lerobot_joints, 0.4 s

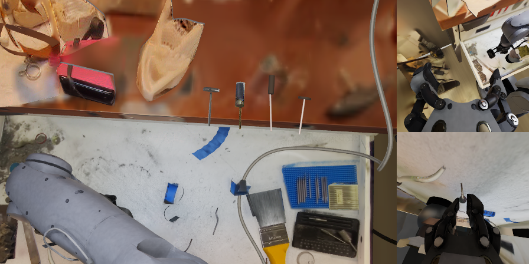R joints -13 -117 -43 -35 13 -20 77, 303 68 17, -19 -29 -94, 98 -9 -17, 16. L joints 122 -64 -163 -130 -2 -40 -81, 252 442 358, 74 -31 -60, -38 -92 0, 121. Camera 305 -179 998, 20 11 -97, 9 -99 -9
{"right_j1.pos": -12.7, "right_j2.pos": -117.4, "right_j3.pos": -43.3, "right_j4.pos": -34.9, "right_j5.pos": 13.3, "right_j6.pos": -20.2, "right_j7.pos": 77.2, "right_grip.pos": 13, "left_j1.pos": 122.1, "left_j2.pos": -64.4, "left_j3.pos": -163.2, "left_j4.pos": -130.2, "left_j5.pos": -2.2, "left_j6.pos": -39.6, "left_j7.pos": -80.8, "left_grip.pos": 100}

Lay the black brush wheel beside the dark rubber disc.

{"right_j1.pos": -5.6, "right_j2.pos": -114.6, "right_j3.pos": -40.1, "right_j4.pos": -44.7, "right_j5.pos": 15.8, "right_j6.pos": -16.3, "right_j7.pos": 78.7, "right_grip.pos": 0, "left_j1.pos": 122.1, "left_j2.pos": -64.4, "left_j3.pos": -163.2, "left_j4.pos": -130.2, "left_j5.pos": -2.2, "left_j6.pos": -39.6, "left_j7.pos": -80.8, "left_grip.pos": 100}
